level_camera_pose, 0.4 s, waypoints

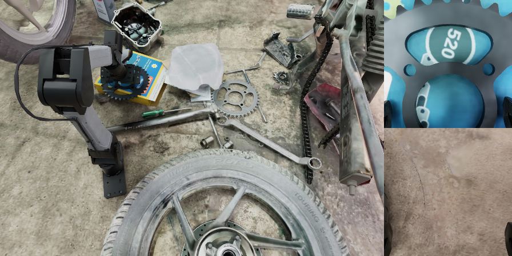R 197 470 -420, 49 87 10, 22 -1 -98, 98. L -274 716 691, -5 90 44, 100 5 1, 98. Camera 779, -1 84 54, 100 1 0
R549618145549587510522499402098 L431679423495590544600505501098

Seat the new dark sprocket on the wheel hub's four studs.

L432679423496590544600506499058
